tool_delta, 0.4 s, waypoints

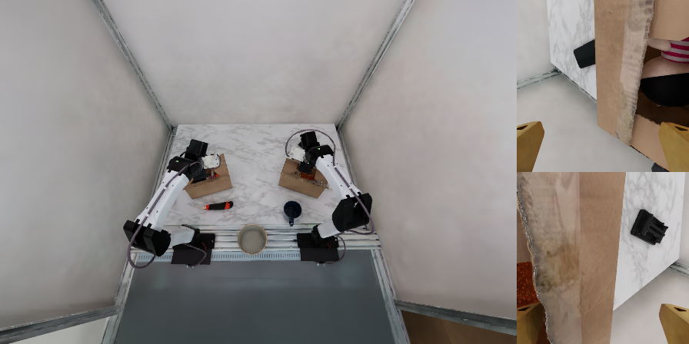R 258 792 523, 16 86 49, 27 -51 82, 88. L -272 741 467, -21 78 59, 23 63 -74, 87. Camera 984, 1 87 49, 100 -1 0

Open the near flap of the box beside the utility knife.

R496540485501497501501 L511513554500488499500
